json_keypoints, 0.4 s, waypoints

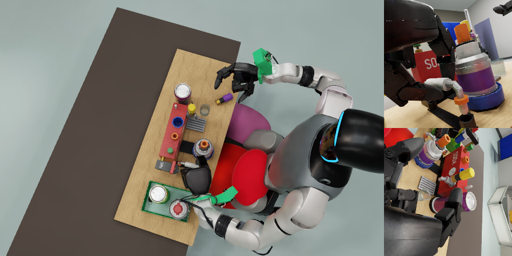R 281 -135 214, 22 97 -9, 98 -22 0, 75, tips -4 40 135, -6 127 128, -42 41 60. L 297 104 67, 46 -38 -80, -11 87 -48, 15, tips 6 -75 128, 2 -99 124, -42 -41 59. Camera 259 236 1110, 9 -24 -97, -93 -36 0
{"right": {"points": [255.1, -252.1, 224.6, 234.5, -125.0, 214.0, 327.6, -145.7, 213.9], "thumb": [-3.6, 39.8, 135.5], "index": [-5.8, 127.1, 128.5], "middle": [-42.2, 41.3, 59.8]}, "left": {"points": [241.5, 149.3, 163.5, 294.8, 119.0, 58.9, 298.7, 88.3, 75.7], "thumb": [6.0, -74.6, 127.7], "index": [1.9, -98.6, 123.7], "middle": [-42.4, -40.7, 59.1]}}

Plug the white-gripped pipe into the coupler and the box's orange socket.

{"right": {"points": [255.1, -251.9, 224.5, 231.4, -124.3, 214.0, 330.3, -146.1, 213.8], "thumb": [-3.3, 40.6, 135.5], "index": [-5.8, 127.0, 128.5], "middle": [-42.2, 41.3, 59.7]}, "left": {"points": [237.6, 120.9, 261.4, 293.3, 81.2, 162.3, 294.6, 63.8, 172.0], "thumb": [6.0, -74.8, 127.6]}}
